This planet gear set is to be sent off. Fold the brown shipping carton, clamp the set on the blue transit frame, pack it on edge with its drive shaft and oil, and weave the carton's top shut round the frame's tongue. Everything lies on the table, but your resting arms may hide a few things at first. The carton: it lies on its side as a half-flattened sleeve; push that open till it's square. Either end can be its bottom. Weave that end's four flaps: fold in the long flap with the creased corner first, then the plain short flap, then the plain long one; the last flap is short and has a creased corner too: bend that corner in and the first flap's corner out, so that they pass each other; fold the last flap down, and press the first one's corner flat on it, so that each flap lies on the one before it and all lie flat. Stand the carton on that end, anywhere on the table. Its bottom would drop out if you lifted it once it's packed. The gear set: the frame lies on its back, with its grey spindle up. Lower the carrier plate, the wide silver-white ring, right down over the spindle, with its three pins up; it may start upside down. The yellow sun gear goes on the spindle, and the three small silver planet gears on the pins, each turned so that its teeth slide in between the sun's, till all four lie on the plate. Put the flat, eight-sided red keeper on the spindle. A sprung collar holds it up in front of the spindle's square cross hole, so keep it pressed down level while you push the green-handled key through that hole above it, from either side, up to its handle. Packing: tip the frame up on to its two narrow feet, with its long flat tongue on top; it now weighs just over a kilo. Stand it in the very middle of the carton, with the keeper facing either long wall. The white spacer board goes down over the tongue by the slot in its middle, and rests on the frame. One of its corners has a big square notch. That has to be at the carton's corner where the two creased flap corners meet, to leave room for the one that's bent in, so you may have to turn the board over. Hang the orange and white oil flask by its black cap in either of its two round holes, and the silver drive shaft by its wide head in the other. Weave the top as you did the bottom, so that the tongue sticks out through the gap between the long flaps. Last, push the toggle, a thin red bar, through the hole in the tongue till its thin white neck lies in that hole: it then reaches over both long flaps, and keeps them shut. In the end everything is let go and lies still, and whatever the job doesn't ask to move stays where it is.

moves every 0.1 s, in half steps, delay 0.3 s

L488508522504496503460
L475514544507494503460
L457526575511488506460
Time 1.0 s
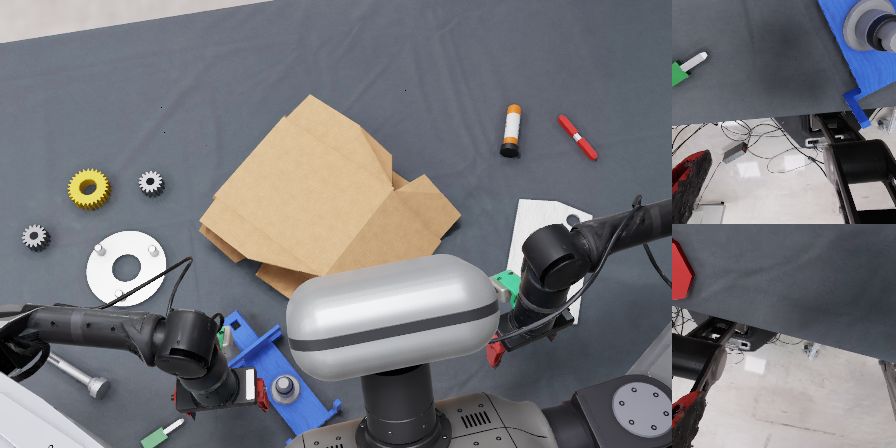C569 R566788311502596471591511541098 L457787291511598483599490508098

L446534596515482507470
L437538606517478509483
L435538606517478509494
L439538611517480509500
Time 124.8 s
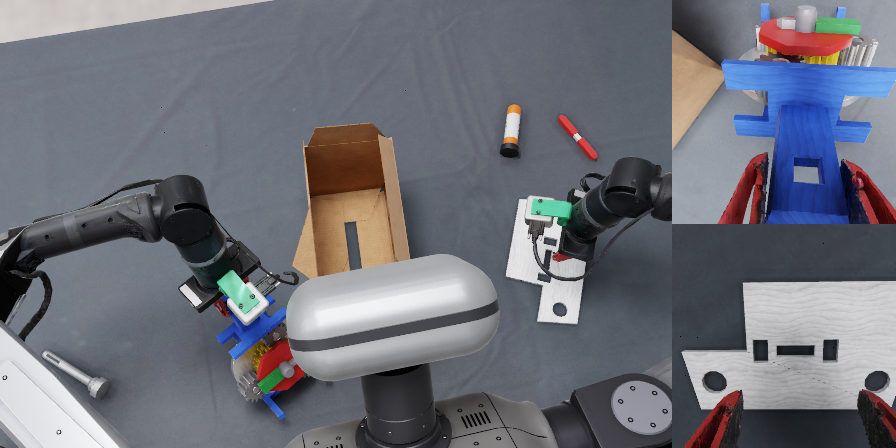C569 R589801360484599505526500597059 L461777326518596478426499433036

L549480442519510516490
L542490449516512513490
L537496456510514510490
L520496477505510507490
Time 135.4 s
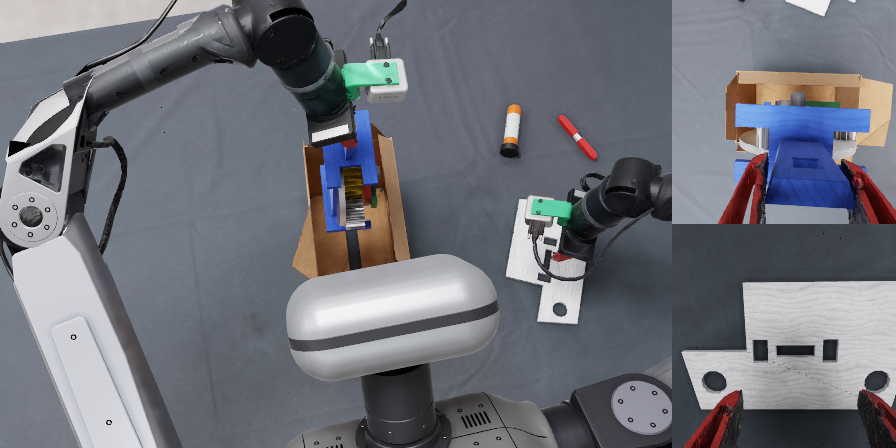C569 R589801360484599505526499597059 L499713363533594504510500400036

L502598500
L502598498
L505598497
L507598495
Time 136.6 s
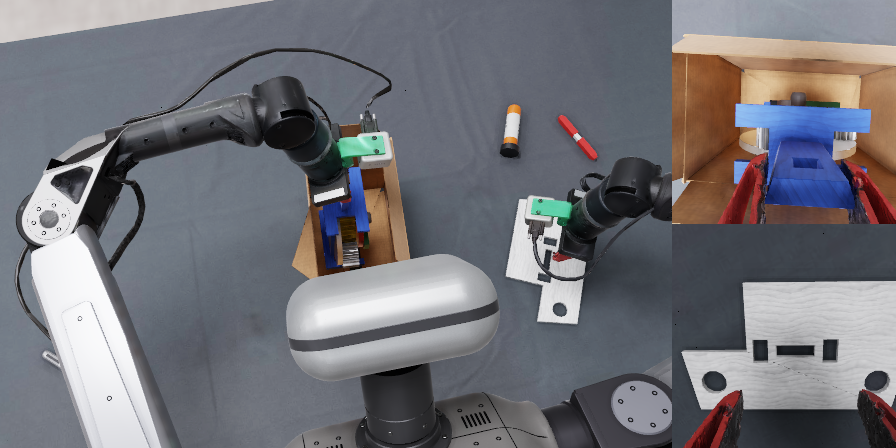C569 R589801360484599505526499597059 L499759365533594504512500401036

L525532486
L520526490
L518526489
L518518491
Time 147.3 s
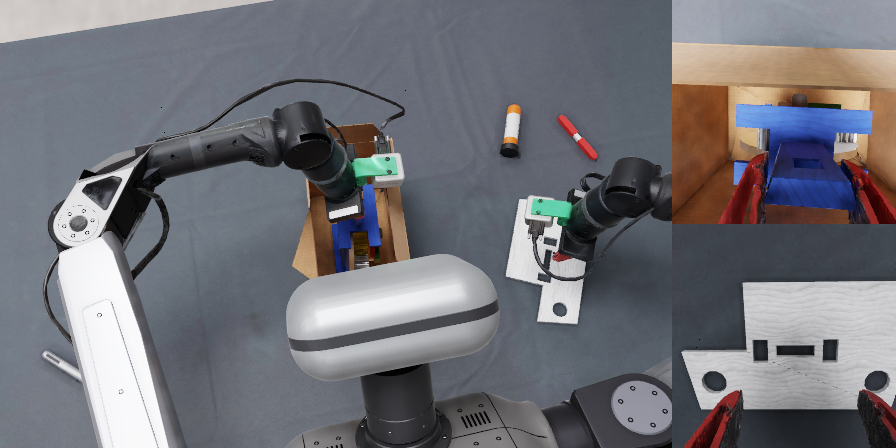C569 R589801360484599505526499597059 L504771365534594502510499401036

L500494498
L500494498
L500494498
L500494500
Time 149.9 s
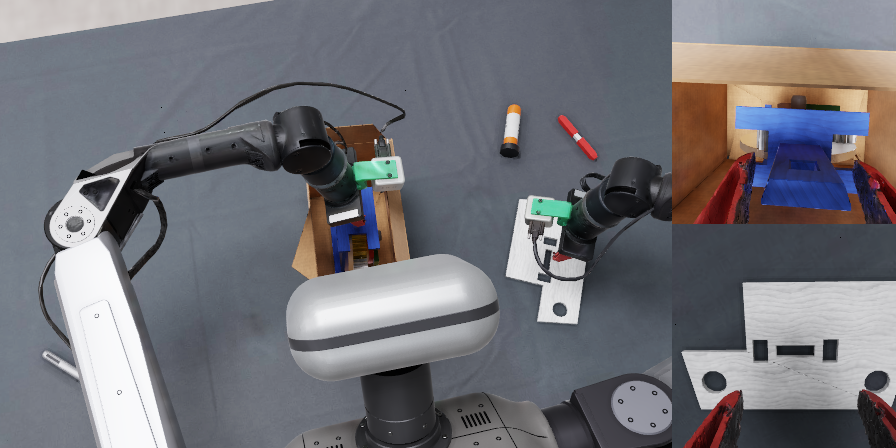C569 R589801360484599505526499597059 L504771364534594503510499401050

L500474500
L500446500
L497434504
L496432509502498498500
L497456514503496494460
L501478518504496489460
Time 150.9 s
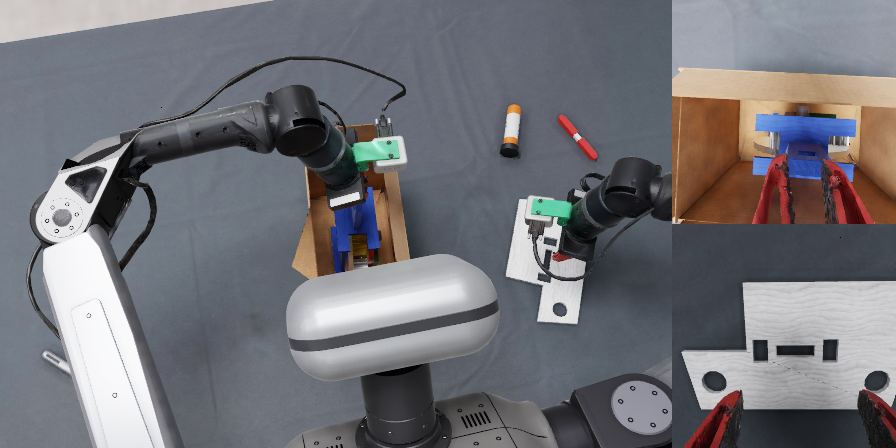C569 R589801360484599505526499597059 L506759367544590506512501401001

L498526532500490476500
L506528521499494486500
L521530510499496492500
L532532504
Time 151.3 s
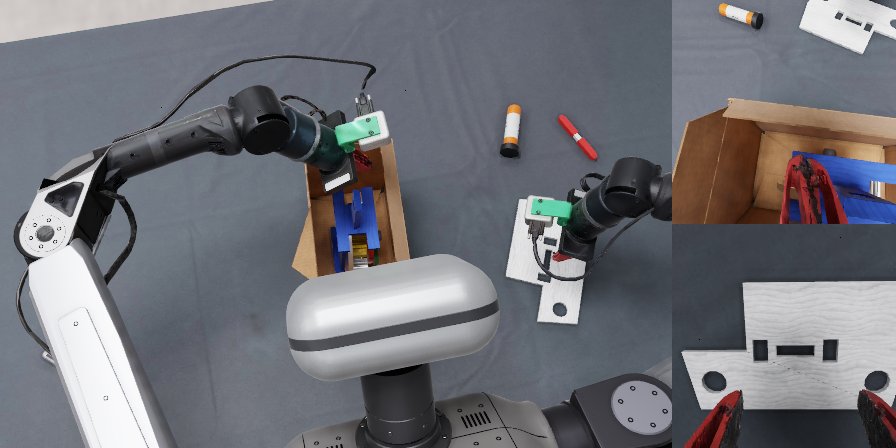C569 R589801360484599505526499597059 L507761376562578513519501402000

L541516499
L545496500
L563488502
L579486502
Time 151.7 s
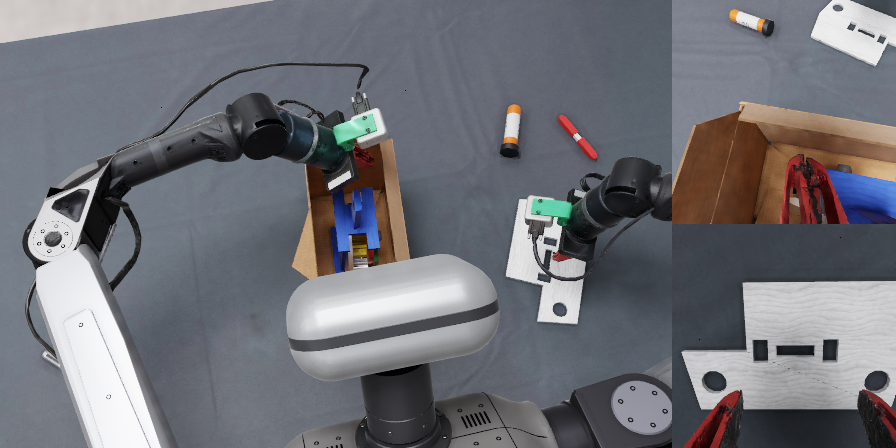C569 R589801360484599505526499597059 L509766379565574515522500403000

L582498499
L578512494
L530500489
L489484484
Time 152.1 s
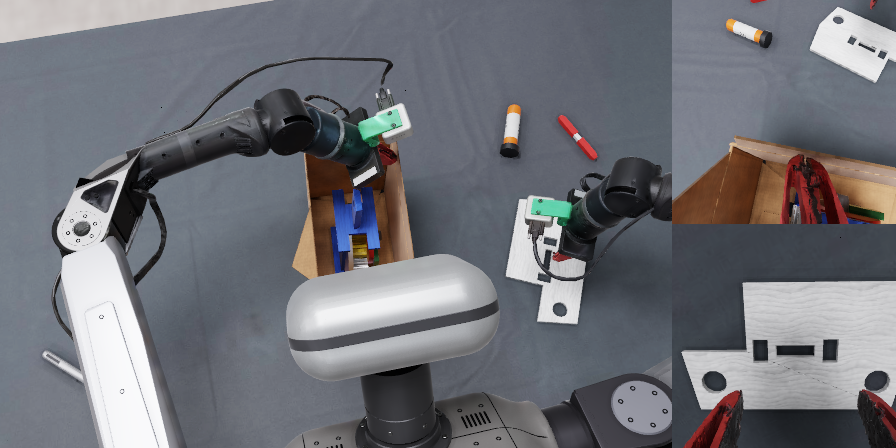C569 R589801360484599505526499597059 L520766381565575515523500403000

L450478495
L424480514
L403492531
L393504539498496502500
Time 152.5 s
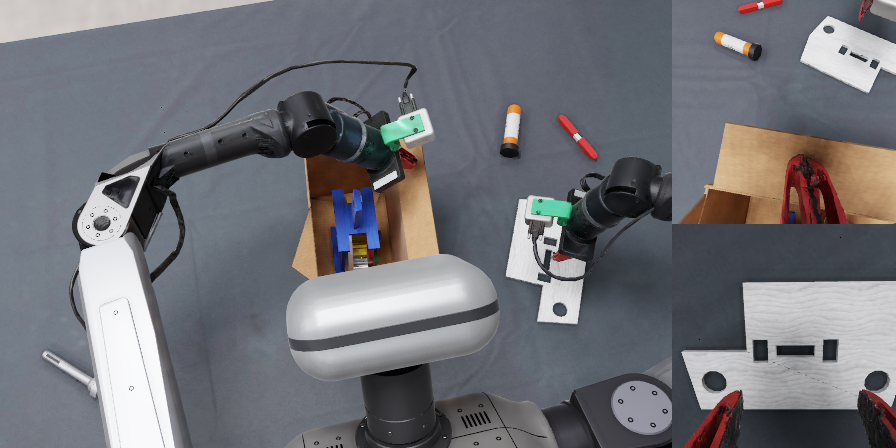C569 R589801360484599505526499597059 L523766379566574513520499402000

L403510539496494501500
L423506532496494501500
L457500535
L484494542500498500500
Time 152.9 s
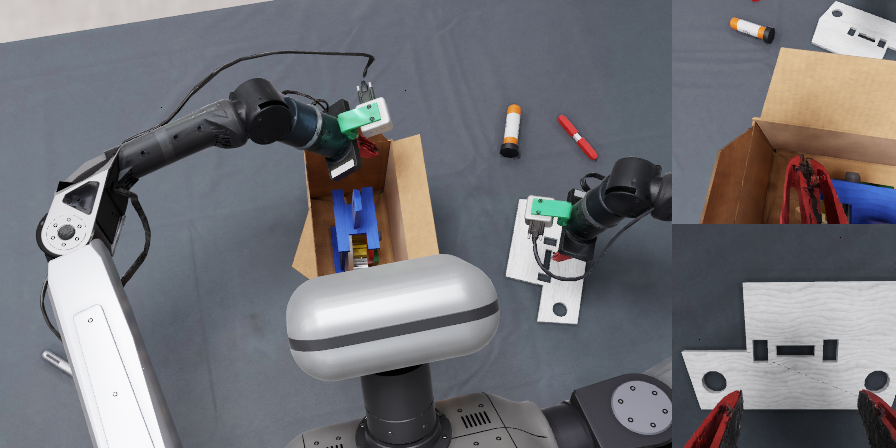C569 R589801360484599505526499597059 L505764385566574514520500402000

L501498549
L505508548498502500500
L507498516
L510484478
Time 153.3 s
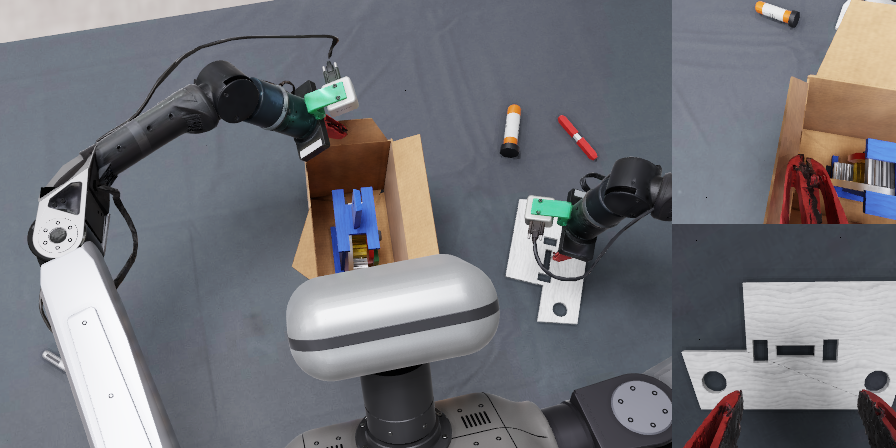C569 R589801360484599505526499597059 L498765392565574515522500402000

L500484447
L478488441
L458498433
L449508425
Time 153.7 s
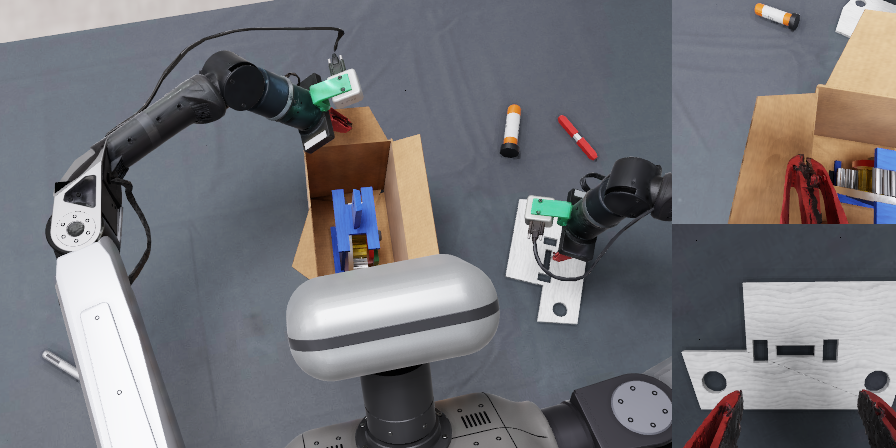C569 R589801360484599505526499597059 L501765391566574512520498402000

L449508446
L453508471
L441502487
L429498489
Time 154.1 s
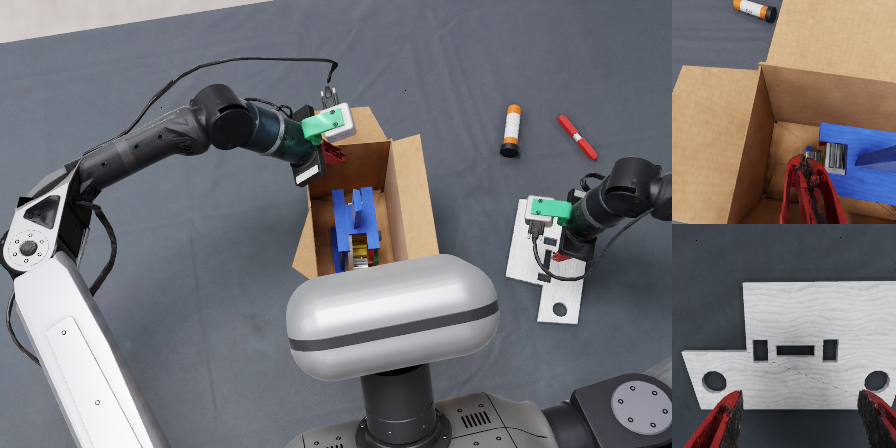C569 R589801360484599505526499597059 L495765377566575512519500402000

L422508494
L423520496
L468506498
L512488500
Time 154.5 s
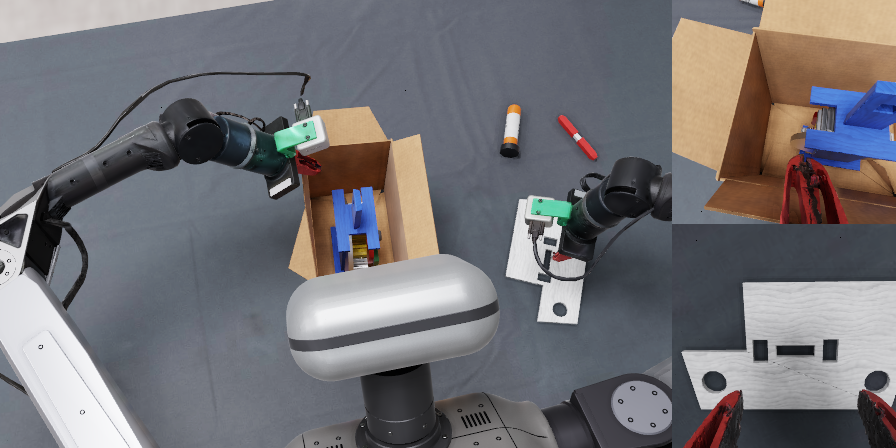C569 R589801360484599505526499597059 L485765376566574514520501402000

L535472500
L541462497
L527454499
L513448498
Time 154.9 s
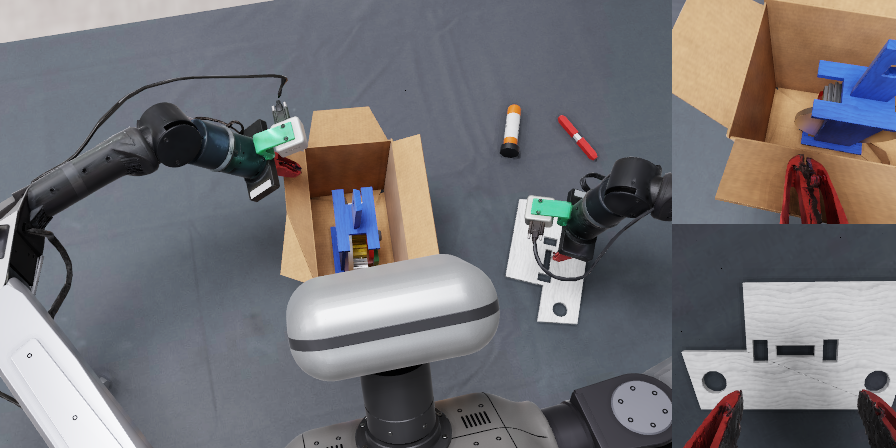C569 R589801360484599505526499597059 L482765376566574514523498403000

L505464497
L502480498
L503492496
L503496496
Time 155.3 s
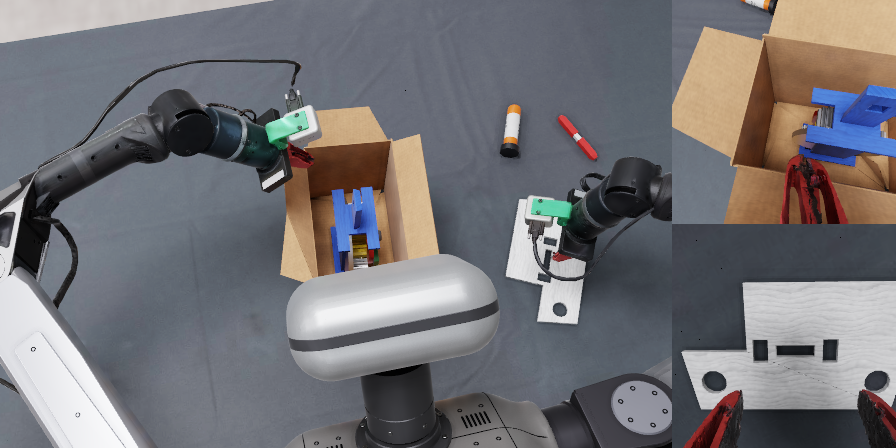C569 R589801360484599505526499597059 L486757377566574515522500402000

L503498494
L503500494
hold
hold
hold
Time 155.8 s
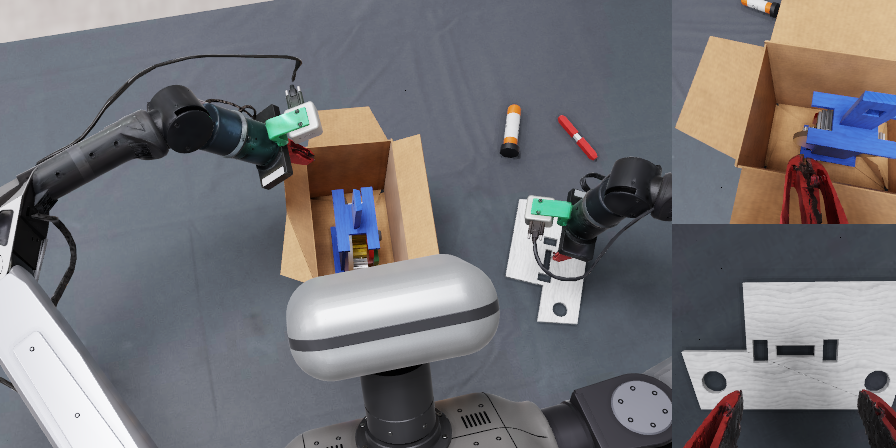C569 R589801360484599505526499597059 L486757377566574514522500402000

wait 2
R500520502504500511500 L471498493
R500540502507500520500 L441496487
R511560498505502525500 L415502484501500492500
R511568498505502529500 L406506482503498484500
R511560496503504519500 L397518475505502462500
R507546497501502508500 L388530467506506446500
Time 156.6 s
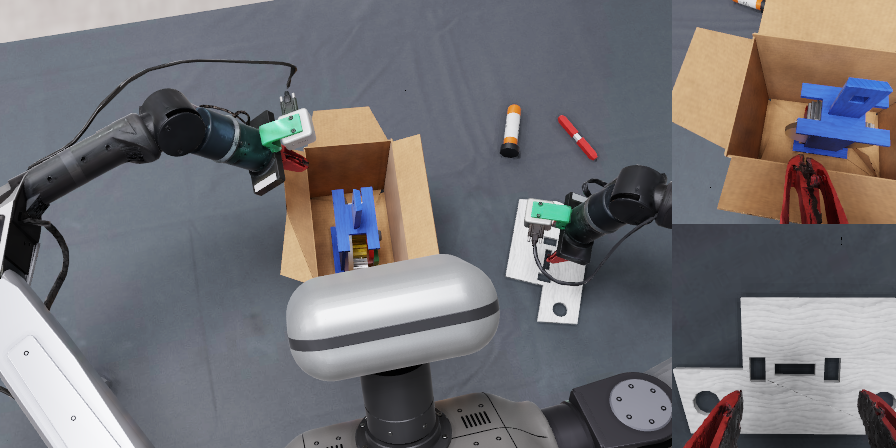C569 R587806361473596508524499597059 L482756373567574512518499402000

R500528500 L389544471500500447500
R498518500 L403546474497498453500
R496512499 L442536481495498475500
R498510500 L475526493493496495500
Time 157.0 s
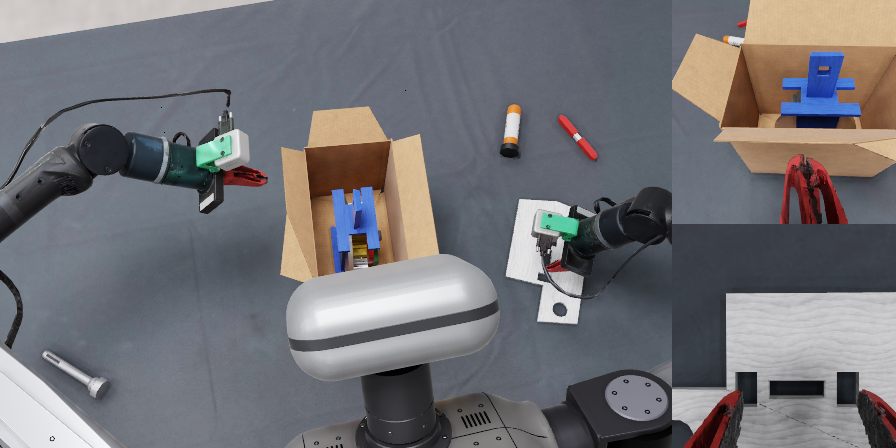C569 R589816360462592510525499597059 L467756367585551508508503400000

R500506500 L494510497
L496504501
L498504502
L498504502
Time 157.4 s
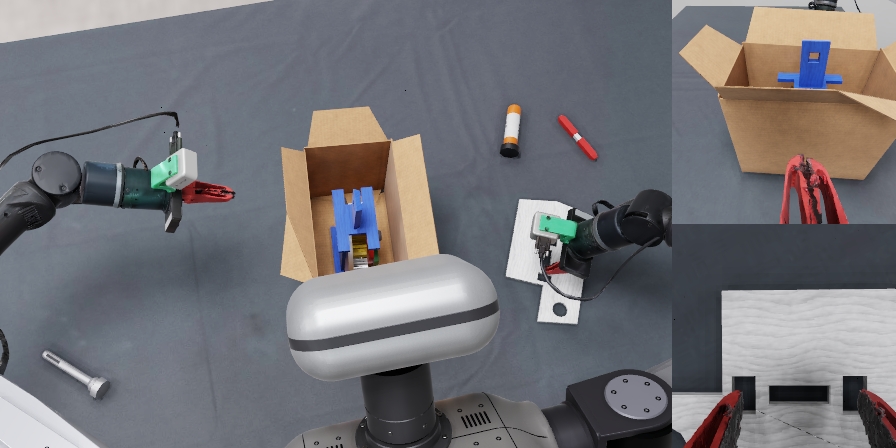C569 R589819360462592510526500597059 L457761364592537508509499400000

R500508502
R500514502
R500516500
R498516500500502498500
R500510500
R498504498
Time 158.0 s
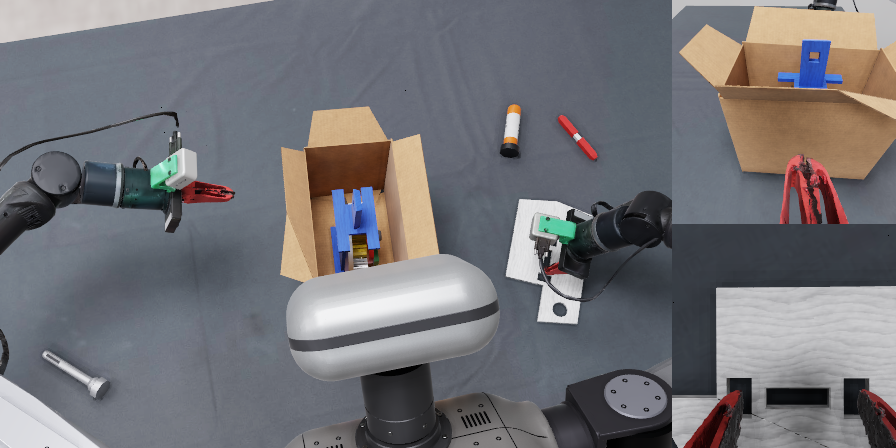C569 R589821360462592510525500597059 L457761364592537508509499400000

R500510500
R500518500
R500514500
R498506500
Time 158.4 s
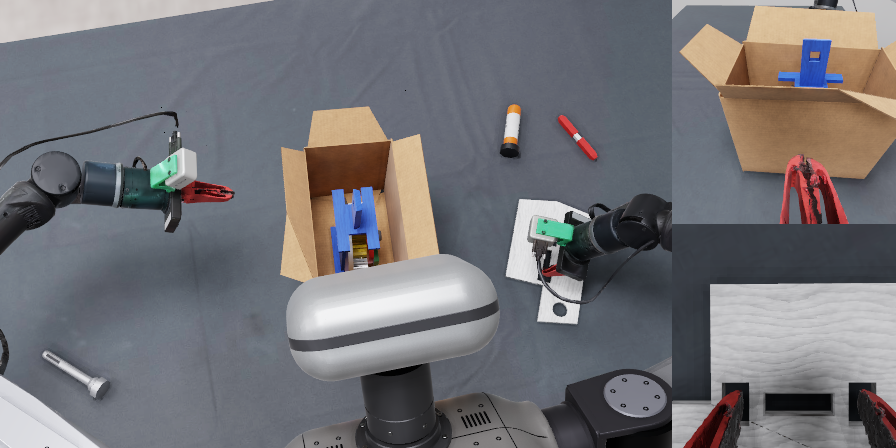C569 R589822361463592511525499597059 L457762365592538508509499400000

hold
hold
hold
hold
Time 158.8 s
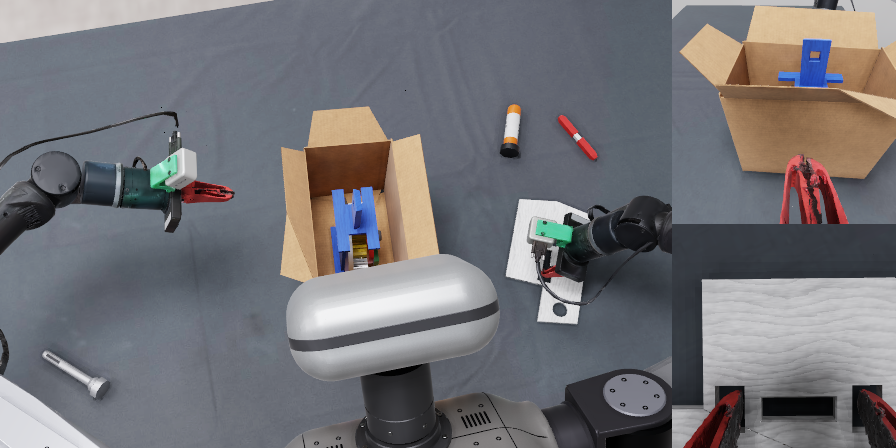C569 R589824361463592511526499597059 L457762365592538508509499400000

hold
R498502498500500500460
R498502500500500500460
R500502500500498500460
R500502500500498500460
R500502500500500500460
hold
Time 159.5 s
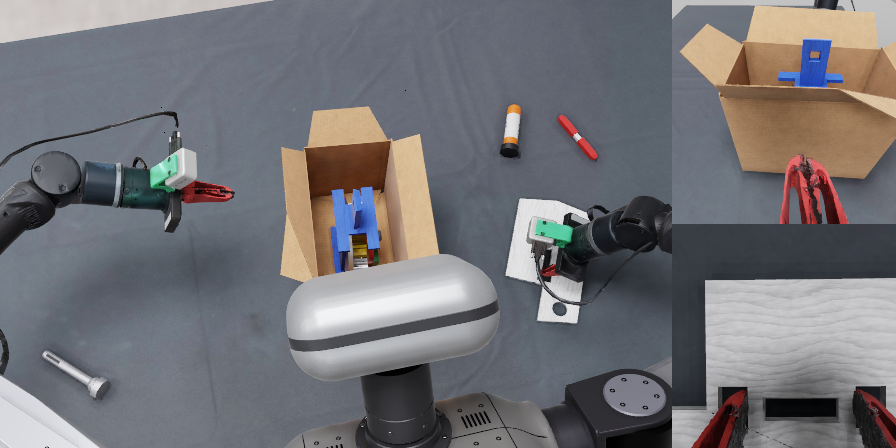C569 R589824361462592511526499597054 L457762365592538508509499400000

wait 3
R500474498
R500448498
R486404501500500498490
R480378507503500496490
R464364506505494497490
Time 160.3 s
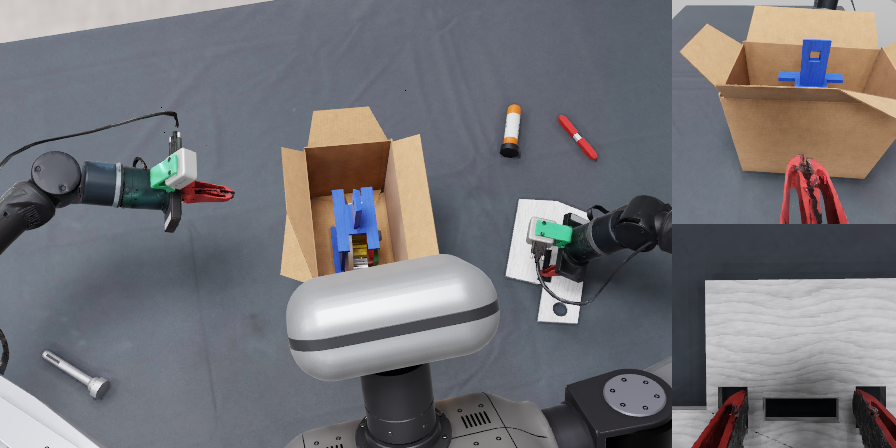C569 R588822360462592510525500597054 L457762365592538508509499400000

R457362504505494497490
R446364504505494495490
R440366505505492495490
R428370503505488495490
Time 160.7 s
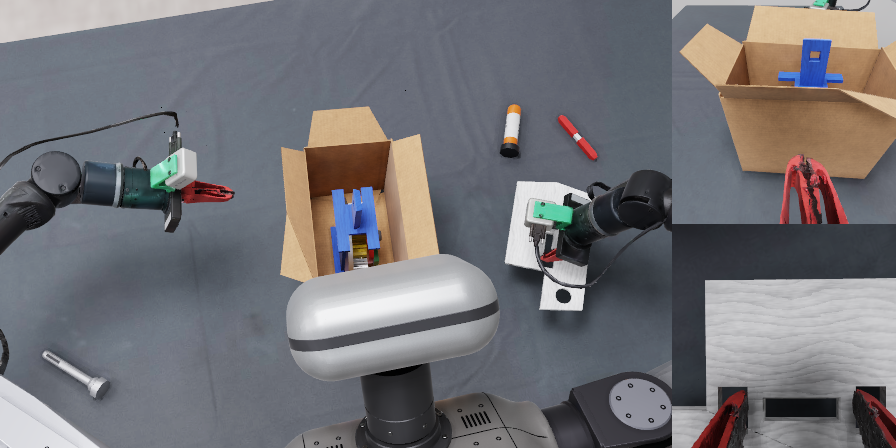C569 R582797360466594509523499597054 L457762365592538508509499400000

R424374502507488493490
R416382503507488493490
R407386505506488491490
R398398503506486491490
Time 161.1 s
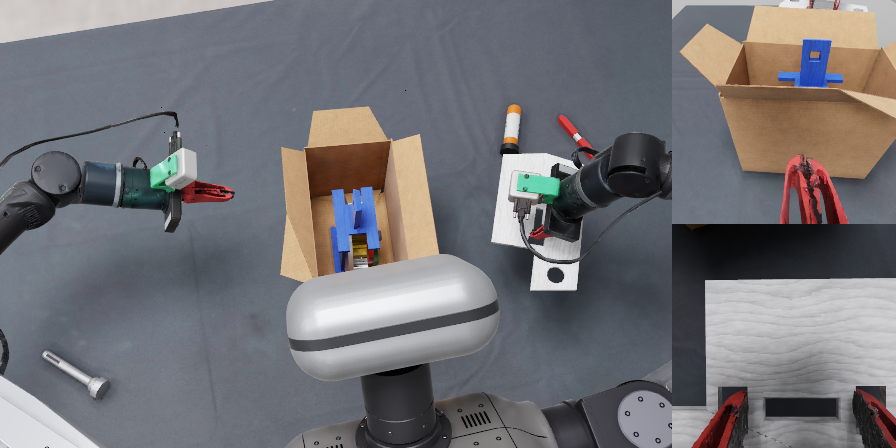C569 R570773361471595510519496598054 L457762365592538508509499400000

R390410502506484489490
R384428501506484487490
R376440501506482487490
R370462498505482487490
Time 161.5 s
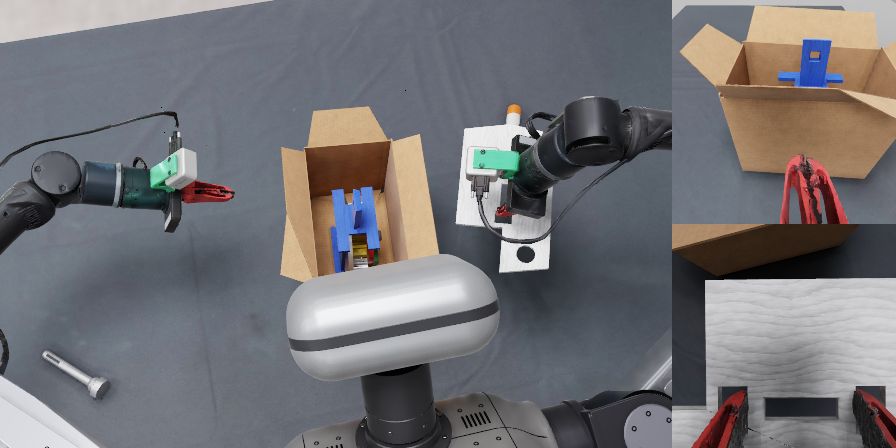C569 R552754362476597510513493599054 L457762365592538508509499400000

R370478498507484485490
R371506496505482485490
R371524494505482485490
R396536493503484486490
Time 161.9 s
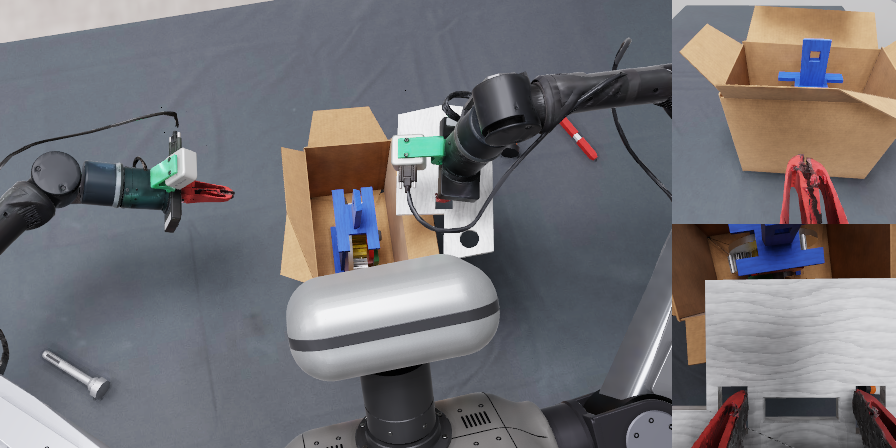C569 R528746363484598511503489599054 L457762365592538508509499400000

R416538491502486488490
R452534497501492492490
R474530497501496494490
R494522499
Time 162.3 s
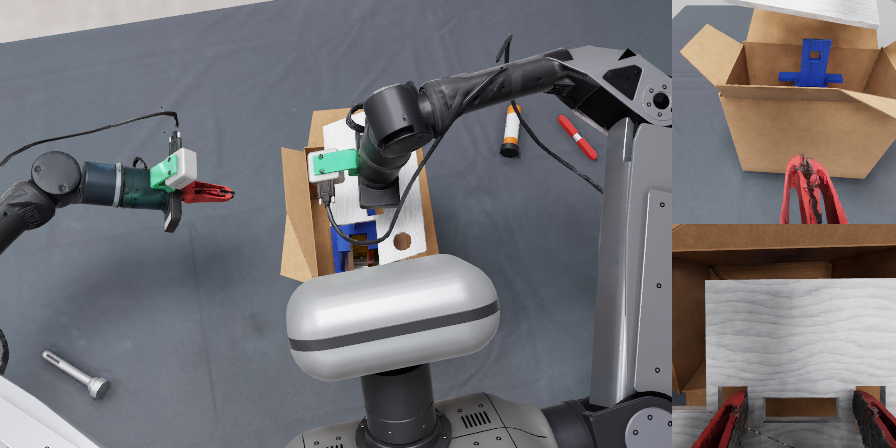C569 R508751362490599512493487599054 L457762365592538508509499400000

R502516498
R506510501
R508506501
R508504501
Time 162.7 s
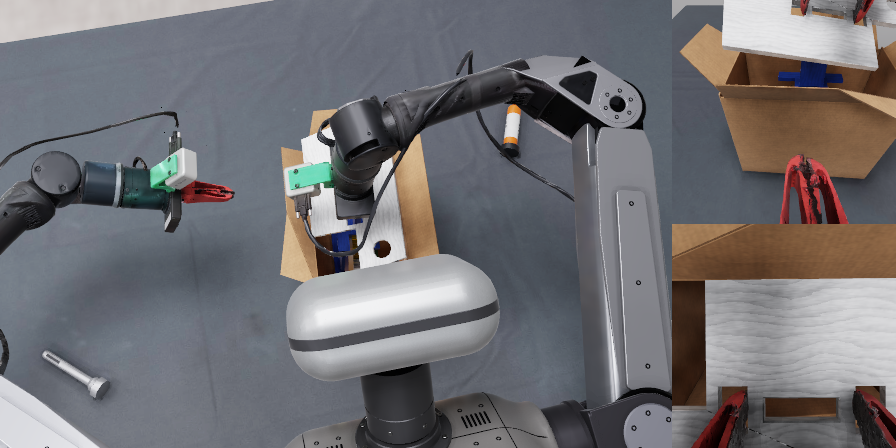C569 R502758362493599512490487599054 L457762365592538508509499400000

R508502501
R506500501
R506498501
R508496501
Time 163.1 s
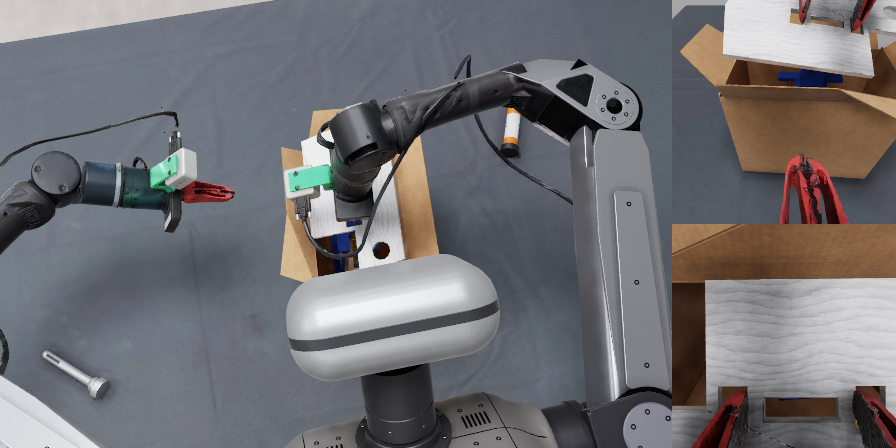C569 R502760362493599512490487599054 L457762365592538508509499400000

R508496501
R508496501
R504496501
R504496503
R504496503
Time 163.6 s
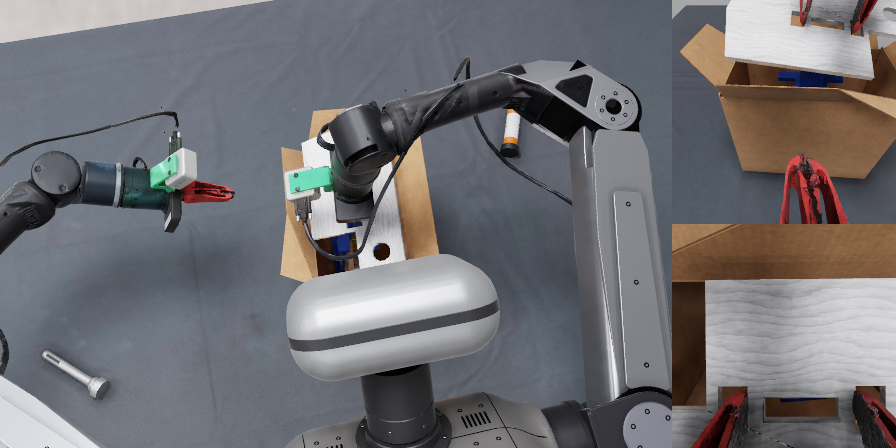C569 R502760362493599512489487599054 L457762365592538508509499400000

hold
hold
hold
hold
R501510504
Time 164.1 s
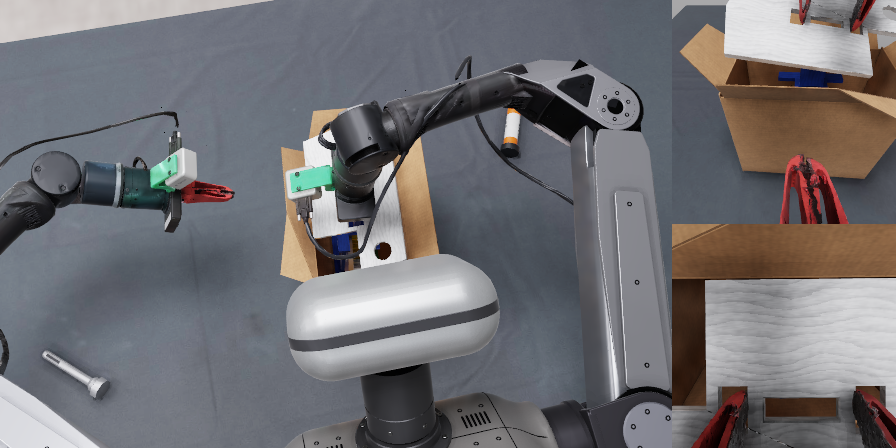C569 R503760362493599513490487599054 L457762365592538508509499400000

R504520509500504500490
R505524507
R504524501
R504516503
R506512503500498500490
R507510505
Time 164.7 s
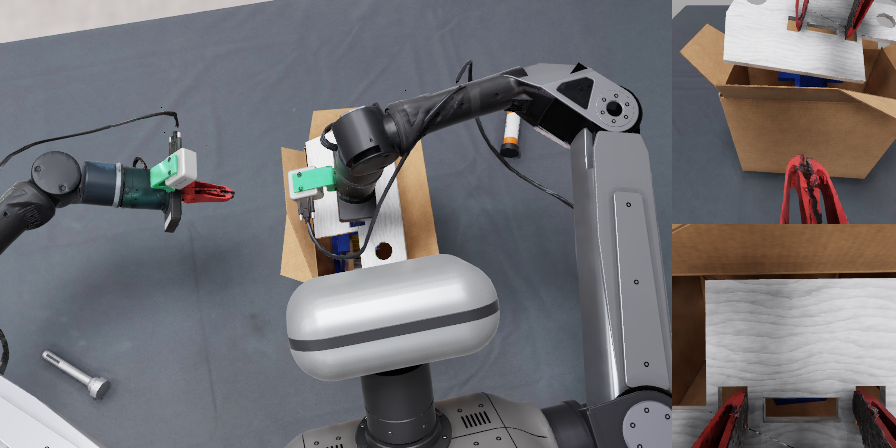C569 R504763363494599513491487599054 L457762365592538508509499400000

R507510503
R509510504
R509510504
R506510503491500517490
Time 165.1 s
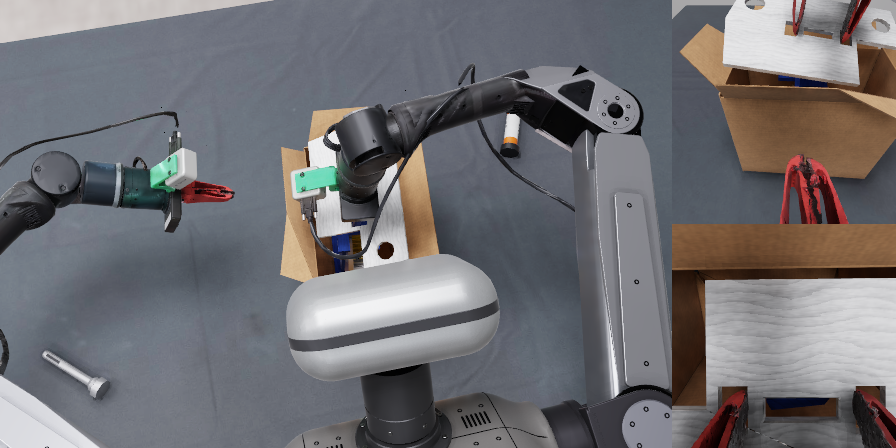C569 R505764364493599513491486599054 L457762365592538508509499400000

R502512500482498533490
R509512504476502540490
R513512506477502538490
R509514506487502528490
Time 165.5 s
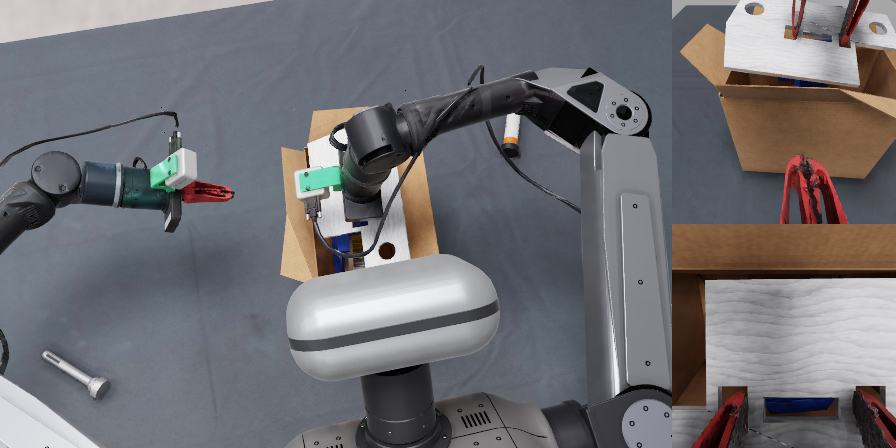C569 R504765364482598507490491599054 L457762365592538508509499400000

R507516505495504517490
R500516500499500508490
R494516497
R494510497
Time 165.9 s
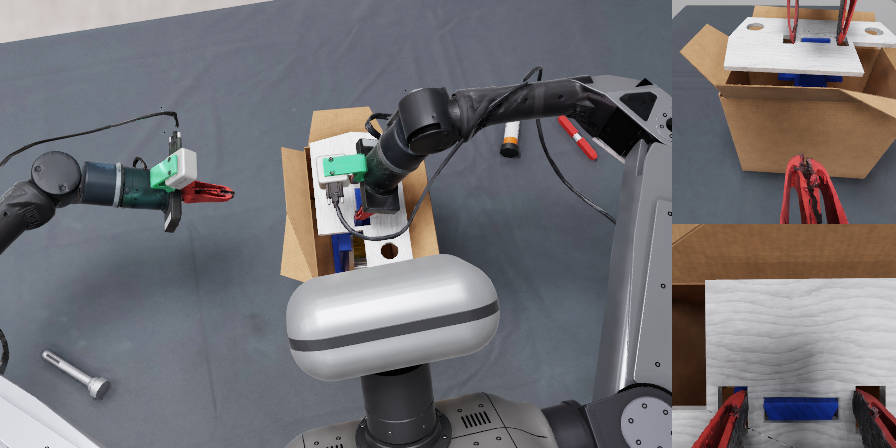C569 R505767364463593498491499600054 L457762365592538508509499400000

R496506497
R496504499
R496504499
R498504500
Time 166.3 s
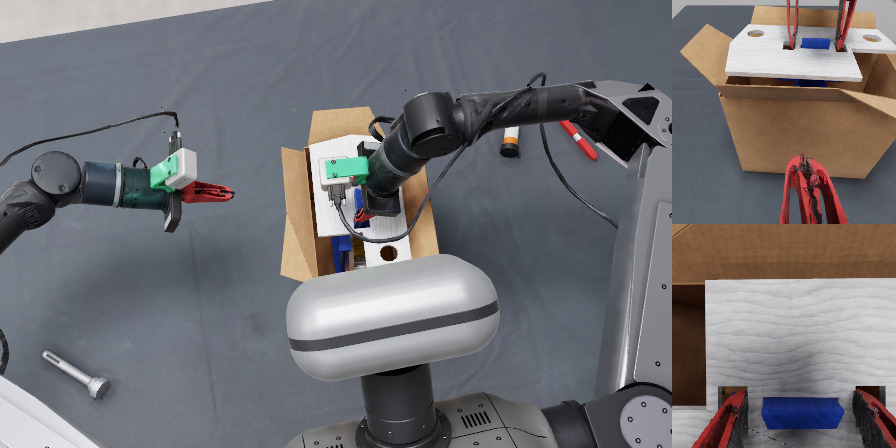C569 R505769364461592497491499600054 L457762365592538508509499400000

R498504498
R498504498
hold
hold
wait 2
